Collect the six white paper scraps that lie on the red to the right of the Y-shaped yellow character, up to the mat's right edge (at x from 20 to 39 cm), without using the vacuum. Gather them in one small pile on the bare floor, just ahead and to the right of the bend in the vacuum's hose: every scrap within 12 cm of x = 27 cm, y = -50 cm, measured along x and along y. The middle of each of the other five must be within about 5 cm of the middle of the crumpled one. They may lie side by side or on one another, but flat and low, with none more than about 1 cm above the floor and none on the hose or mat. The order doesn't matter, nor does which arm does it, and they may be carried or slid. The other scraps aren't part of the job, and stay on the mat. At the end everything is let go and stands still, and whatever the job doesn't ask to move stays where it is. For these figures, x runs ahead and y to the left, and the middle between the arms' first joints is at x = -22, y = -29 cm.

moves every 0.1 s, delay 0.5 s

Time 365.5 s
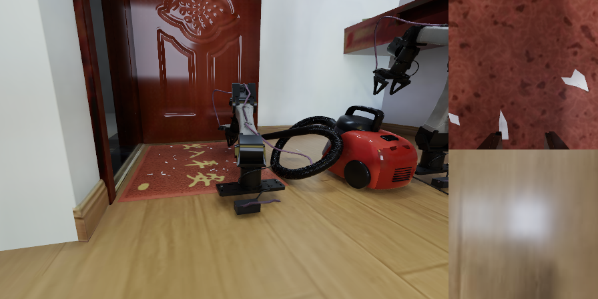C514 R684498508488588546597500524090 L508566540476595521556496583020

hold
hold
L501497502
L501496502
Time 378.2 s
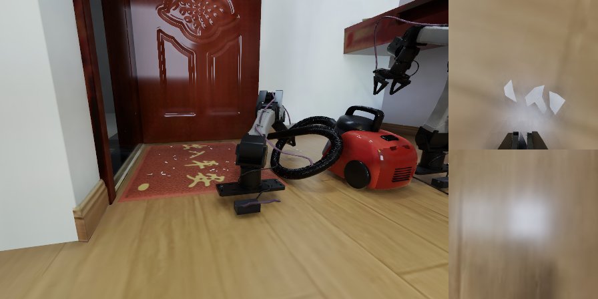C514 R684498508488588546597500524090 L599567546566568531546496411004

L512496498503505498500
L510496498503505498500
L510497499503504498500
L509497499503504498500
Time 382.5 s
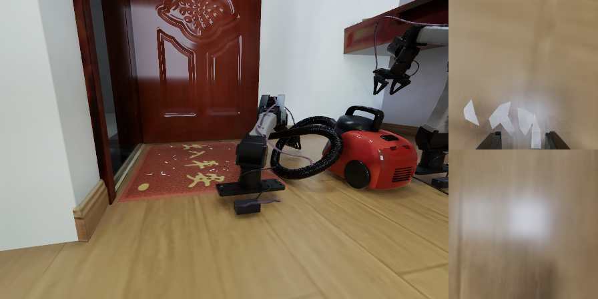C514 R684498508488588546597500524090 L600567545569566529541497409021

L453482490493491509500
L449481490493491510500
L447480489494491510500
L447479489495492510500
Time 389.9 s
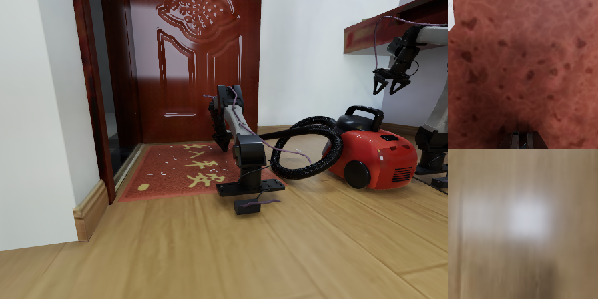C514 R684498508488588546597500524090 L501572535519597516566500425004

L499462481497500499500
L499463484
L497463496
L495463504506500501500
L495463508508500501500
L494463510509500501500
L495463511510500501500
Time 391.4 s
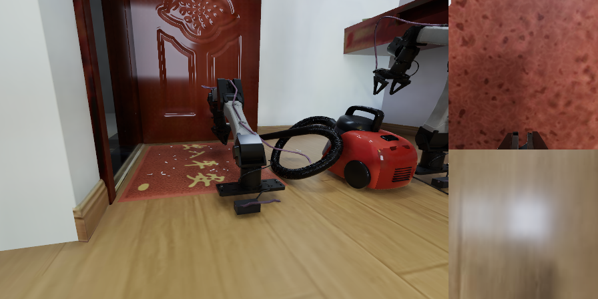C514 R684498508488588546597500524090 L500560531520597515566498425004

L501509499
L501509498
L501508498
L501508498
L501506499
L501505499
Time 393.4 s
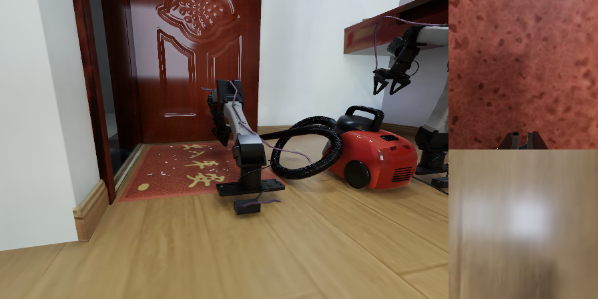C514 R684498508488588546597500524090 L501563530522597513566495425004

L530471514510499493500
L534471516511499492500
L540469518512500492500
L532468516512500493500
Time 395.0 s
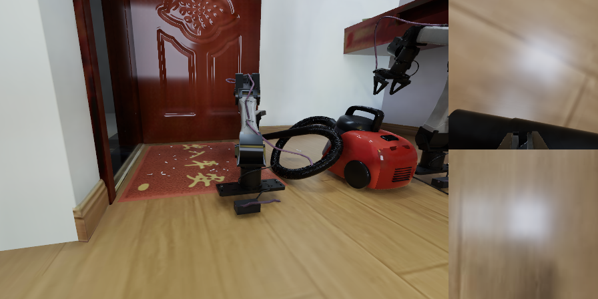C514 R684498508488588546597500524090 L548546544549581533561495421004

L538503512507504491500
L539504512507504491500
L544506513508505490500
L535506510507504492500
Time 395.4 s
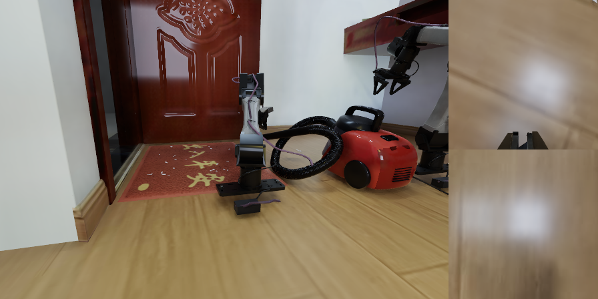C514 R684498508488588546597500524090 L559543547556574537557498418004

L537509507506505492500
L537509506507506492500
L542512506507507492500
L533512505505505494500
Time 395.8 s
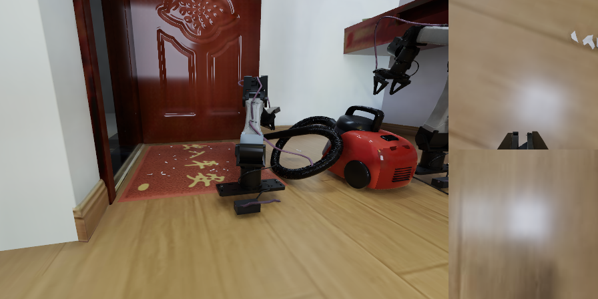C514 R684498508488588546597500524090 L569544549562569537553498415004

L533514501505505495500
L533510500506506495500
L537510500507506495500
L529511500505505496500
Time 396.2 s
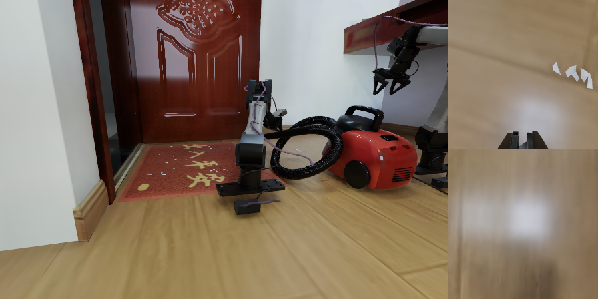C514 R684498508488588546597500524090 L581548550569563536548497412004

L527517496503505499500
L523514496503504501500
L522509497504504501500
L515503500504503501500
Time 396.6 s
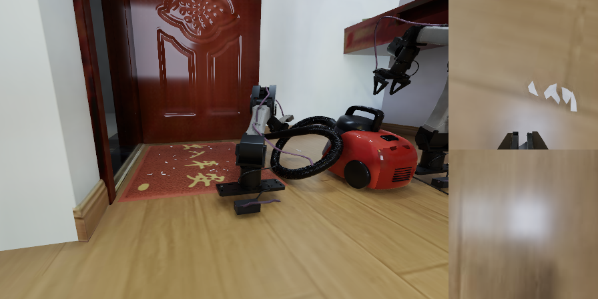C514 R684498508488588546597500524090 L591555548573561532542497409004

L512505500504502503500
L508507499503501504500
L506508499503501505500
L506509499503501505500
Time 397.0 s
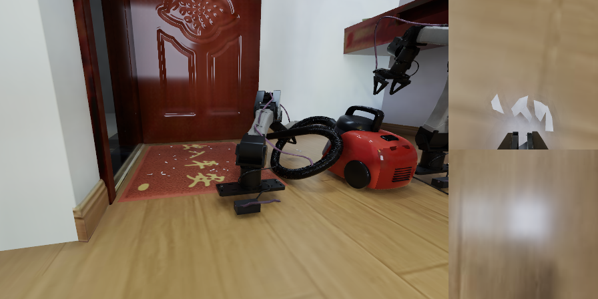C514 R684498508488588546597500524090 L600564544575561526536495407004

L505508499503501504500
L504508499503500504500
L504507500503500504500
L502506501503500504500
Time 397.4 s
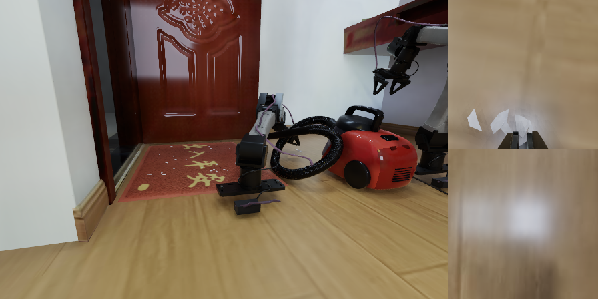C514 R684498508488588546597500524090 L603565543575562524534495406004

L502507500503500503500
L502507501503500503500
L501506502503500503500
L501505503503500502500
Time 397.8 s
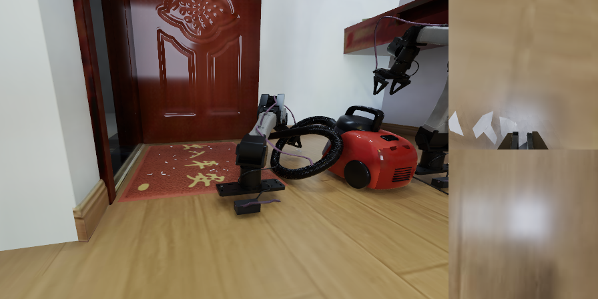C514 R684498508488588546597500524090 L605567541573564522533495406004

L500505503503500502500
L500503503503499502500
L500501504503499502500
L500501504503499502500
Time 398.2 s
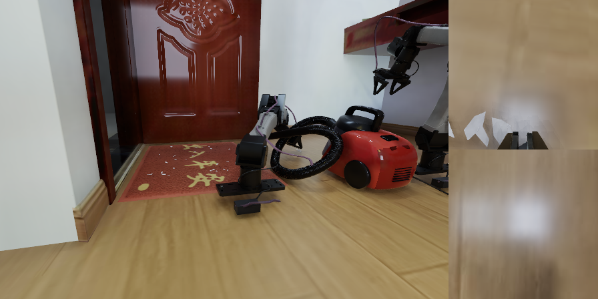C514 R684498508488588546597500524090 L606569540572566522533496406004

L501500503503500501500
L501500503
L501499503
L500499502
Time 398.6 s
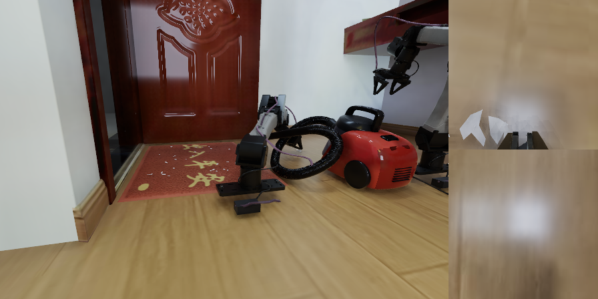C514 R684498508488588546597500524090 L605570540572566522533496406004

hold
hold
hold
hold
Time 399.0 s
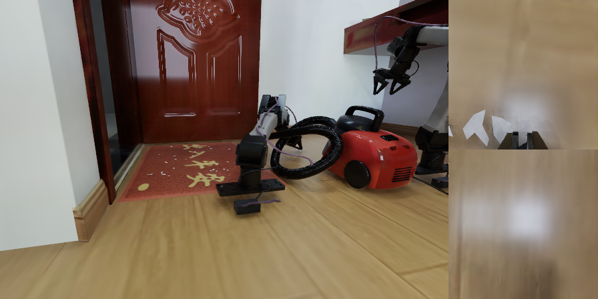C514 R684498508488588546597500524090 L605570541571567523533498406004

hold
L500501499499500500522
L500501499499500500522
L500501499499500500513
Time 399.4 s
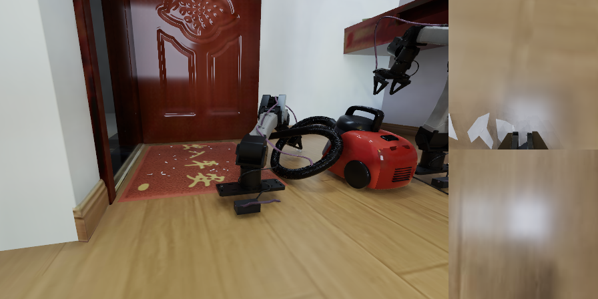C514 R684498508488588546597500524090 L606570541571566524533499406004

hold
hold
hold
L497493504501499497500
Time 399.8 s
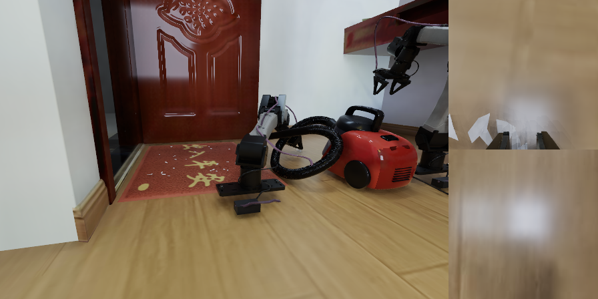C514 R684498508488588546597500524090 L606569541571566524533499406025

L493485509502499494500
L484472515503497491500
L476458521504495489500
L459446524504491491500
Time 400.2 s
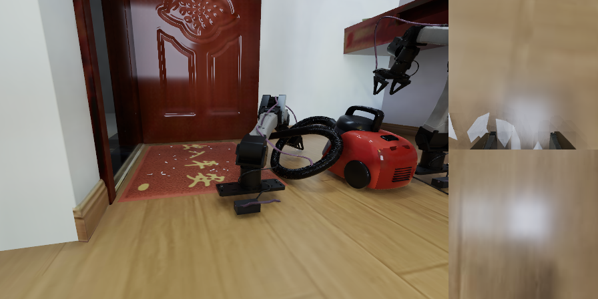C514 R684498508488588546597500524090 L606570541571566524533499406025

L451428526505489493500
L466428520506492495500
L471432514506494497500
L471446505503495499500
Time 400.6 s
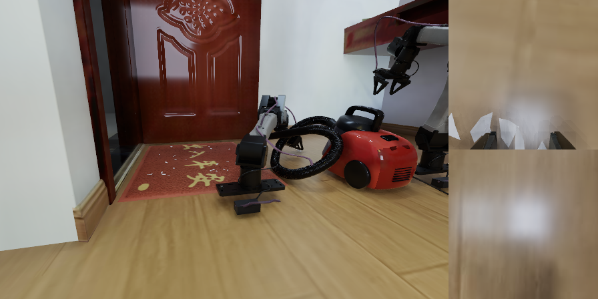C514 R684498508488588546597500524090 L603571542573564524534497406025

L466454502500494501500
L472460501500495501500
L464461502501494501500
L459462502502493502500
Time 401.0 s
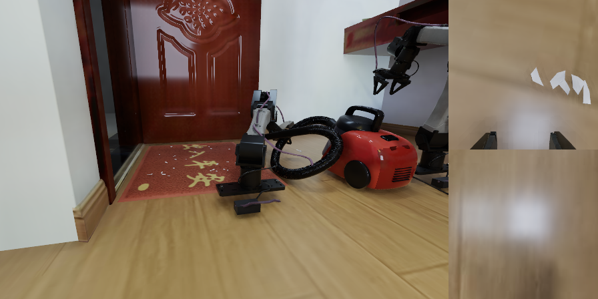C514 R684498508488588546597500524090 L588560550571562534544498410025

L454460501502493502500
L464461502503494502500
L463464501504495501500
L462469497504495501500
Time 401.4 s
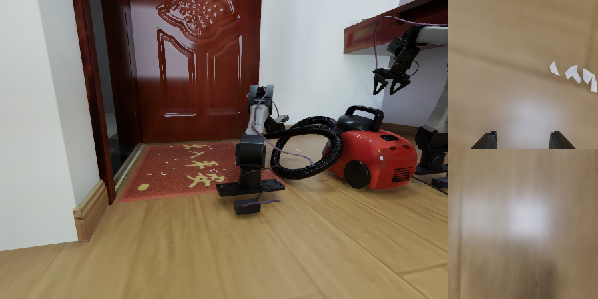C514 R684498508488588546597500524090 L581555550569563535548496412025

L456471495503495501500
L464469499505496501500
L463467501506496500500
L463469498506497500500
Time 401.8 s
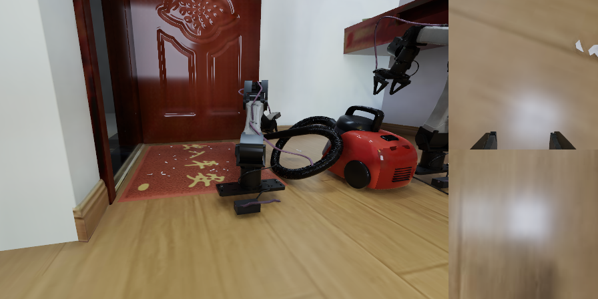C514 R684498508488588546597500524090 L569550552566565539554496416025

L459472495505497499500
L467471497505498499500
L466473497506498498500
L466475496506499498500
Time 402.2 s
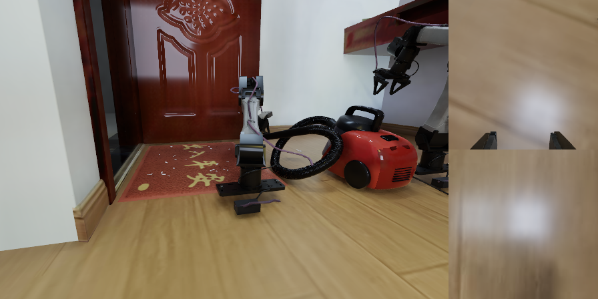C514 R684498508488588546597500524090 L557549551562566542559495419025

L462477494506499498500
L469474497507500499500
L467477498507501499500
L468480498507502499500
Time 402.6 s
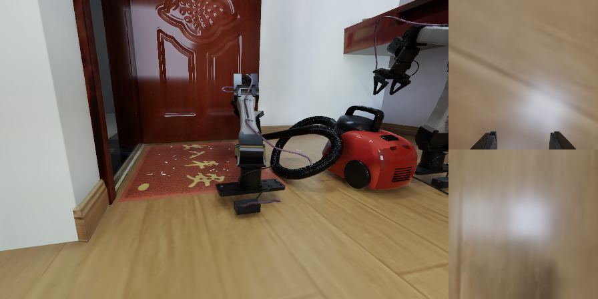C514 R684498508488588546597500524090 L545549551560567544563496422025

L465485496506503498500
L472486497505503498500
L472495498504503498500
L473505499503504499500
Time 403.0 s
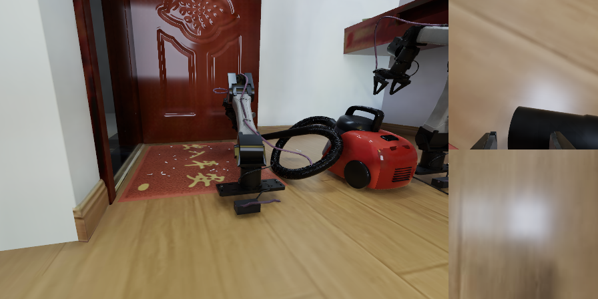C514 R684498508488588546597500524090 L535551550559567546565495424025

L470516499501505498500
L476516497500504498500
L479518497500504498500
L485515498500504498500
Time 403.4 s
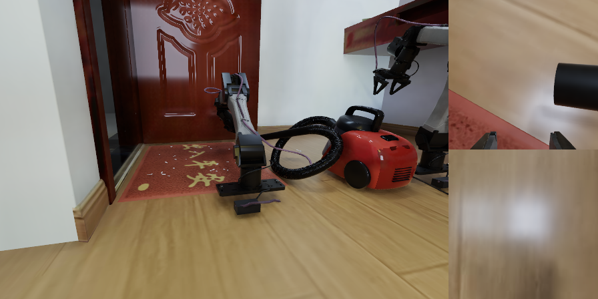C514 R684498508488588546597500524090 L523549550559564549565499424025

L488512501502505498500
L491508500501504498500
L491508498500503498500
L493505499500502497500
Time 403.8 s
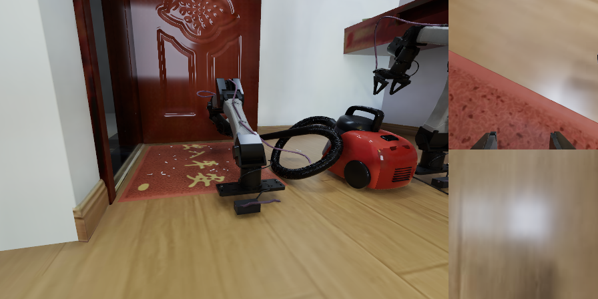C514 R684498508488588546597500524090 L515556551559564548564499423025

L494505500501502497500
L495505499500502497500
L495505498500502497500
L496503499
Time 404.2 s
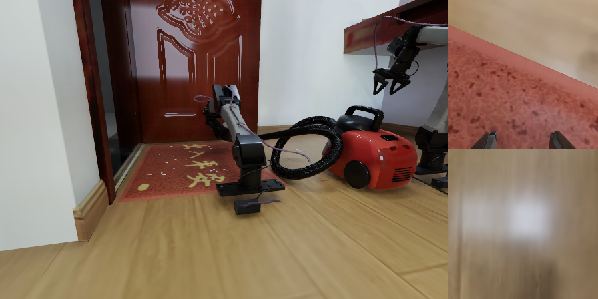C514 R684498508488588546597500524090 L510562551561565546561500421025

L496502499
L497500499
L497499499
L497499498
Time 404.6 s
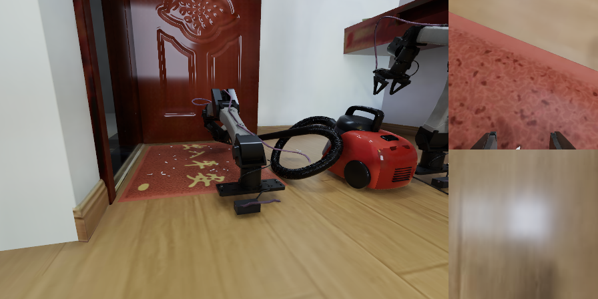C514 R684498508488588546597500524090 L509566552561564546560500420025

L498497498
L498496498
L498495498
L498495498
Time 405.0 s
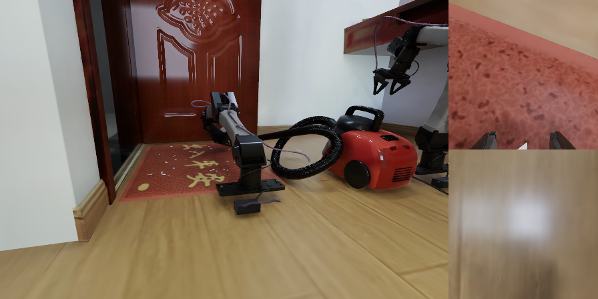C514 R684498508488588546597500524090 L508568553562564545560500420025

L498496498
L499496498
L500498498
L501499499
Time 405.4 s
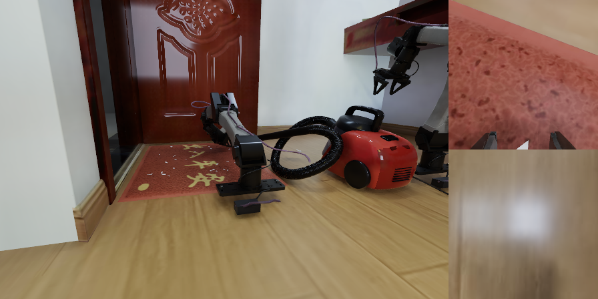C514 R684498508488588546597500524090 L508568553562564546560500420025

hold
hold
hold
hold
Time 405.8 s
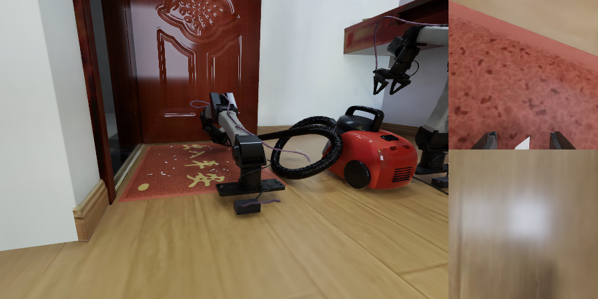C514 R684498508488588546597500524090 L507567552563563546560499420025

L499501502
L498503503501500501500
L498506502
L499510500499500500500
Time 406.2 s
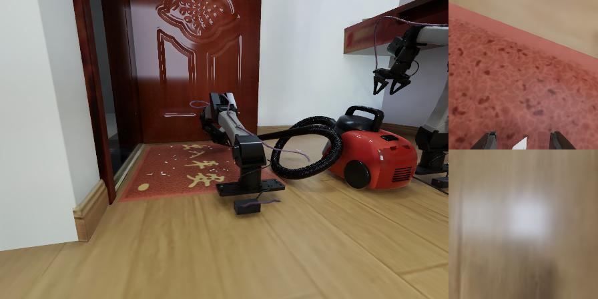C514 R684498508488588546597500524090 L508567552564563545559498419025

L499510500
L499513499
L499511499498500500500
L499510499
L499510499
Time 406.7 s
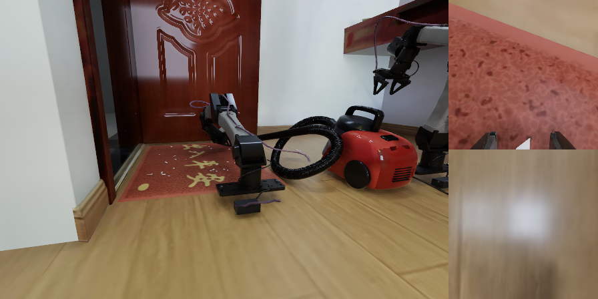C514 R684498508488588546597500524090 L507567553564562546559499419025

L499508498
L499506499
L499506499
L499506499
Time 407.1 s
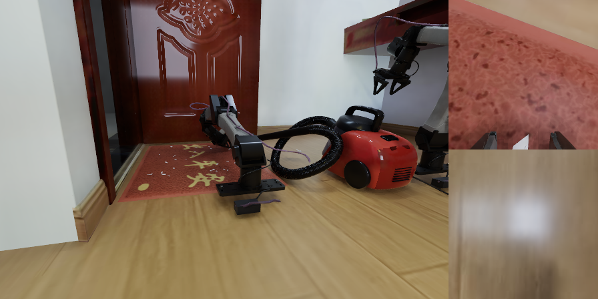C514 R684498508488588546597500524090 L508570552564563545559498419025

L499506498
L499506499
L499506499
L499506499
L499506499
L499505499
L499505499
